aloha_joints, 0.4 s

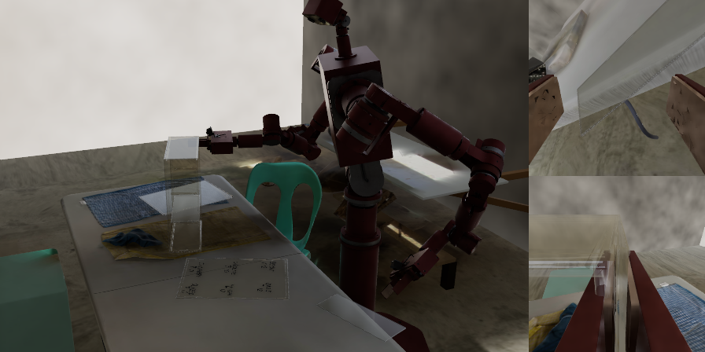R joints 132 -83 -131 -103 -33 52 50, 581 -148 303, 100 10 -1, 10 -100 0, 3. L joints 136 88 -47 -63 111 95 -113, -31 422 56, 68 62 -38, 30 -72 -63, 58. Base. Head 22 60. Camera 295 1954 951, 2 -94 -34, -100 -2 0
[2.376, 1.544, -0.827, -1.102, 1.929, 1.660, -1.972, 0.79, 2.312, -1.441, -2.282, -1.793, -0.577, 0.901, 0.873, 0.03, 0.000, 0.000, 0.000, 0.391, 1.050]

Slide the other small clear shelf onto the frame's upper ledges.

[2.308, 1.554, -0.847, -0.908, 1.977, 1.739, -1.869, 0.73, 2.312, -1.441, -2.282, -1.793, -0.577, 0.901, 0.873, 0.00, 0.000, 0.000, 0.000, 0.391, 1.049]
